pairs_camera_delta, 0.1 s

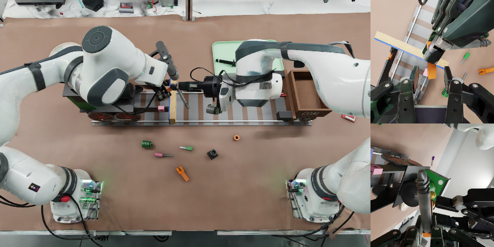R -38 -134 792, -94 -5 33, -34 11 -94, 13. L -71 -121 785, 33 16 93, 39 87 -28, 39. Camera 1039, -1 -35 -94

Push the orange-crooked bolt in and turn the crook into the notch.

R: position x=+9 y=-9 z=+11 rotation rx=+23.9 ry=+0.1 rz=-8.2 grip=-13 | L: position x=-6 y=-3 z=-10 rotation rx=+0.2 ry=-0.3 rz=+0.0 grip=+1
